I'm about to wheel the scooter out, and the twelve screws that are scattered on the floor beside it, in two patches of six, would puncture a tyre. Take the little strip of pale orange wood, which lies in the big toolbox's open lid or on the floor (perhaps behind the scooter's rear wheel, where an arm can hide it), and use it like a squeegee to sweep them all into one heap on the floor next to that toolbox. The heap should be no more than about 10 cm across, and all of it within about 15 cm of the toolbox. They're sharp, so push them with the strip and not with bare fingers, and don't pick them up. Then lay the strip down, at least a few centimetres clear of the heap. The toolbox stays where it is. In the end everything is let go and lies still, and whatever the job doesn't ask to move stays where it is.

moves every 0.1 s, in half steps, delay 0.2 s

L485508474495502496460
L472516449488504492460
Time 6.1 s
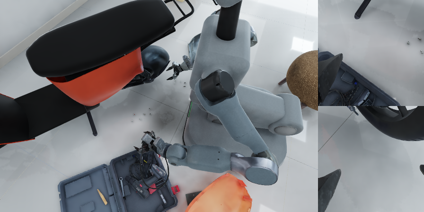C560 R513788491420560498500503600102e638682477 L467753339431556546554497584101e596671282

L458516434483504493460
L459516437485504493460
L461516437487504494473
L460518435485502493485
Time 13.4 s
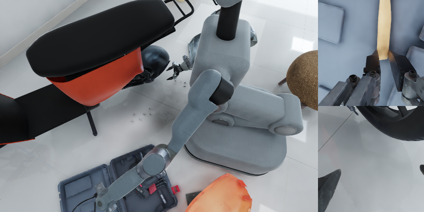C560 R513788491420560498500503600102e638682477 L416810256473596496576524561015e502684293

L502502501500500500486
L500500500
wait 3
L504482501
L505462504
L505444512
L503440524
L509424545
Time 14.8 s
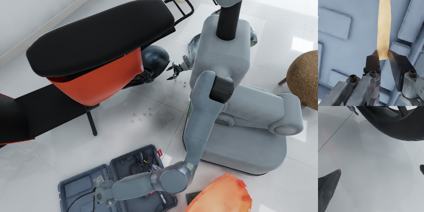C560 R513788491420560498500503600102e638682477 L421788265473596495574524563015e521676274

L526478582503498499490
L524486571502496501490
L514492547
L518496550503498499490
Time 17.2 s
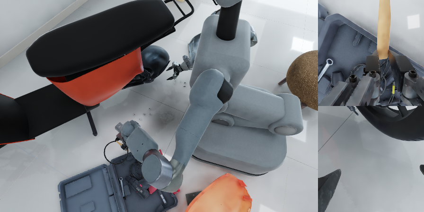C560 R513788491420560498500503600102e638682477 L449781336479598498556514581015e503656273

L521504553501492498490
L529506574504492499490
L521502547
L522504543503496499490e474502523
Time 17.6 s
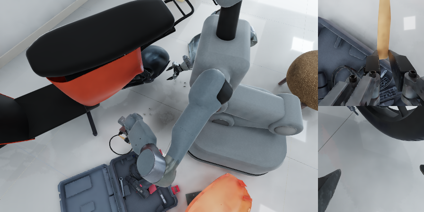C560 R513788491420560498500503600102e638682477 L452782346479598498553513584015e498658278

L523506554503492499490e464506533
L528508570503494497490
L518504542
L518506542501496498490
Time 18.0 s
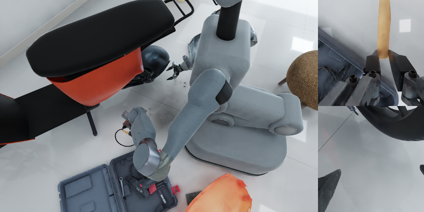C560 R513788491420560498500503600102e638682477 L457783357481598499549510587015e493662283

L523508552501490498490
L531510573505492497490e475526545
L516506541e480508529
L516506537500496500490
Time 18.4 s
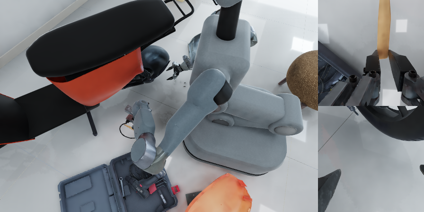C560 R513788491420560498500503600102e638682477 L461784369483598500544508589015e490667290

L519508550500490500490
L530510571503492497490
L519508540503494499490
L514510536503494499490
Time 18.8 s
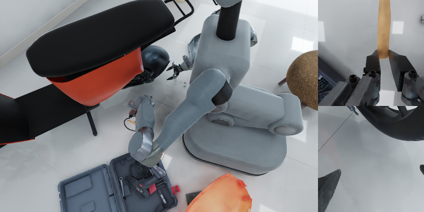C560 R513788491420560498500503600102e638682477 L466785379483599500540506591015e487671297

L522514549501492498490
L529514568503492499490
L518510542
L516512537501494498490
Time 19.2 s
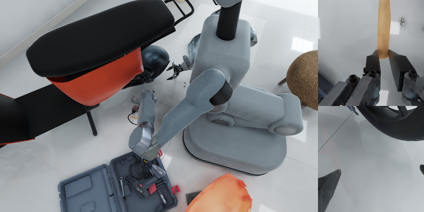C560 R513788491420560498500503600102e638682477 L470787390484599501535505593015e486677305

L520516548501492498490
L529518568503494497490
L517514537
L514516534500494500490e511526531
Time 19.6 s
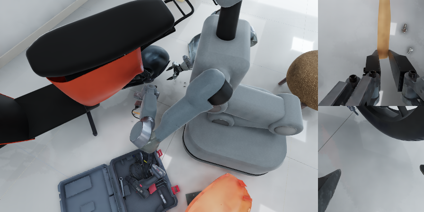C560 R513788491420560498500503600102e638682477 L474790400485599502532503595015e486683314

L521522547500492500490
L532524565503494497490
L516516537
L512518533500496500490
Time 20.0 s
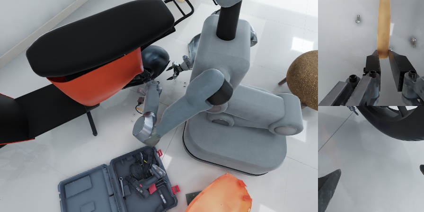C560 R513788491420560498500503600102e638682477 L478793411485599503528501596015e487688323

L518524548500494500490
L528526557501494498490
L517520533
L509518524
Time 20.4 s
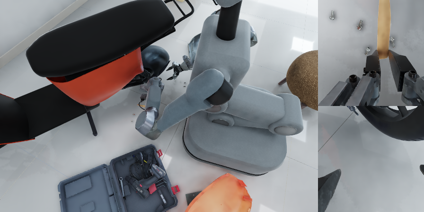C560 R513788491420560498500503600102e638682477 L482797421486599504525500597015e489692332

L508516526500496500490
L514514528
L510514520
L507512517501498498490
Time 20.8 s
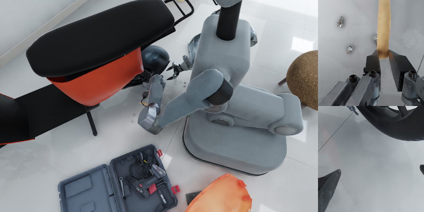C560 R513788491420560498500503600102e638682477 L484800426486599503523500597015e491695339

L506510513
L505508510
L506506513
L506506513500498500490
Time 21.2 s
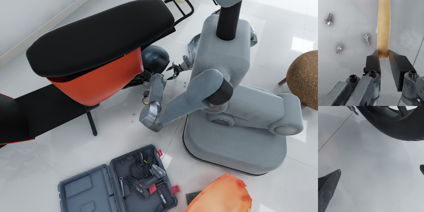C560 R513788491420560498500503600102e638682477 L485802429487599503523500597015e493696342

L506508513
L504506506
hold
hold
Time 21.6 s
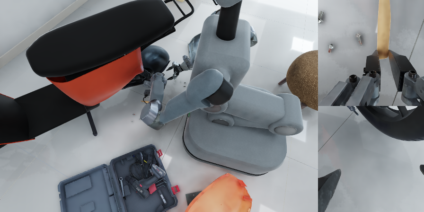C560 R513788491420560498500503600102e638682477 L486803432487599503522500598015e493697345

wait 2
L505504497
L511506497
L513506498
L515506499
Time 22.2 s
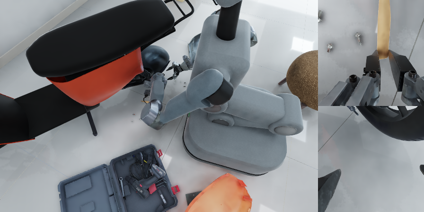C560 R513788491420560498500503600102e638682477 L487803432486599503521500598015e494697345

L515506500500504500490
L516506501
L517504499
L517504499
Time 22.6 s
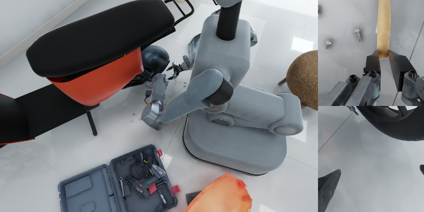C560 R513788491420560498500503600102e638682477 L489804431486599503522500597015e495698345

L516504501
L515506500500502500490
L516506501
L515506499501504498490
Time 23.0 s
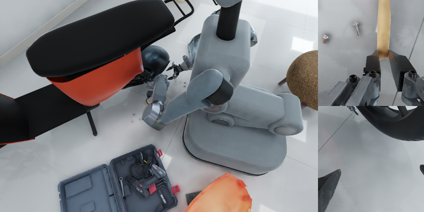C560 R513788491420560498500503600102e638682477 L492805431486599503523500597015e495698345

L517506499
L515506499
L515506499
L513508498
